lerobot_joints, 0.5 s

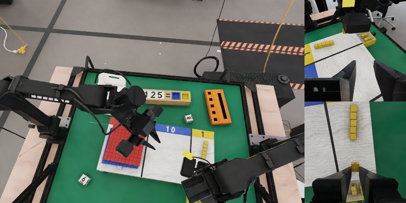R joints 27 104 90 -83 7 -52, -117 -174 145, 17 -5 -98, -19 -98 1, 13. L joints 3 90 75 -25 27 20, -58 15 243, -43 -70 -56, -86 51 1, 23. Camera -198 21 824, 45 3 -89, 9 -100 2
{"right_j1.pos": 27.0, "right_j2.pos": 104.3, "right_j3.pos": 90.5, "right_j4.pos": -83.0, "right_j5.pos": 6.9, "right_j6.pos": -52.2, "right_grip.pos": 17, "left_j1.pos": 2.9, "left_j2.pos": 90.3, "left_j3.pos": 75.2, "left_j4.pos": -24.9, "left_j5.pos": 27.4, "left_j6.pos": 20.0, "left_grip.pos": 29}

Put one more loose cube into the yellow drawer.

{"right_j1.pos": 36.9, "right_j2.pos": 113.1, "right_j3.pos": 94.5, "right_j4.pos": -77.9, "right_j5.pos": 6.5, "right_j6.pos": -50.5, "right_grip.pos": 0, "left_j1.pos": 2.9, "left_j2.pos": 90.3, "left_j3.pos": 75.2, "left_j4.pos": -24.9, "left_j5.pos": 27.4, "left_j6.pos": 20.0, "left_grip.pos": 30}
